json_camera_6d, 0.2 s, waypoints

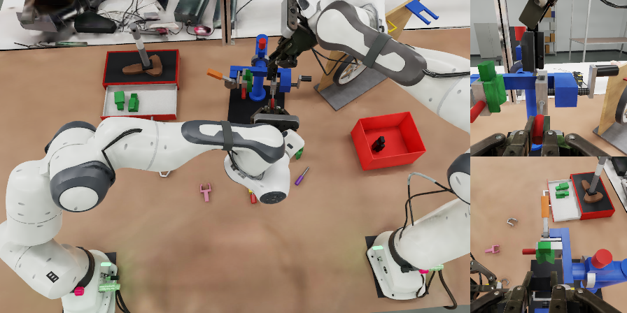R 113 -283 1039, -57 30 76, 7 -91 41, 25. L 118 -165 1118, 8 -77 63, 100 7 -4, 14. Camera 1267, -1 -41 -91
{"right": {"position": [0.113, -0.283, 1.039], "rotation": [-0.817, -0.286, -0.501, 0.068, -0.911, 0.407], "gripper": 0.025}, "left": {"position": [0.118, -0.165, 1.118], "rotation": [0.015, -0.633, -0.774, 0.997, 0.069, -0.037], "gripper": 0.014}}

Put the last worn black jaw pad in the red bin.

{"right": {"position": [0.116, -0.280, 1.036], "rotation": [-0.826, -0.291, -0.483, 0.084, -0.910, 0.406], "gripper": 0.000}, "left": {"position": [0.118, -0.165, 1.118], "rotation": [0.015, -0.634, -0.774, 0.997, 0.068, -0.037], "gripper": 0.000}}
